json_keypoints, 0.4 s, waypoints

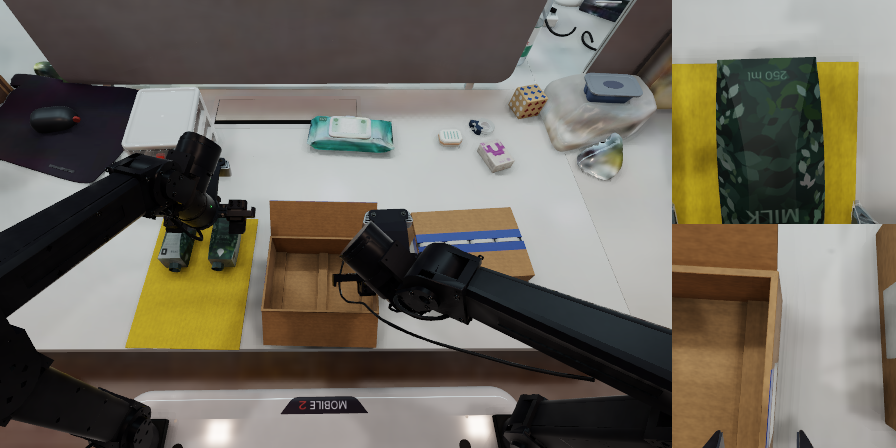R 250 -86 116, 51 6 -86, 5 -100 -3, 29. L 357 216 91, 31 0 -95, -2 -100 0, 62. Camera 0 -4 704, 50 -1 -86, -1 -100 1
{"right": {"points": [189.1, -93.0, 218.6, 249.1, -62.0, 116.5, 251.8, -110.6, 114.9]}, "left": {"points": [320.5, 216.4, 204.9, 356.3, 174.9, 90.5, 358.0, 257.1, 90.8]}}

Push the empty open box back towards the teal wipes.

{"right": {"points": [186.0, -84.7, 217.0, 250.7, -61.7, 115.5, 249.6, -111.3, 115.7]}, "left": {"points": [318.2, 215.9, 230.7, 353.0, 174.3, 115.9, 354.5, 257.4, 116.3]}}
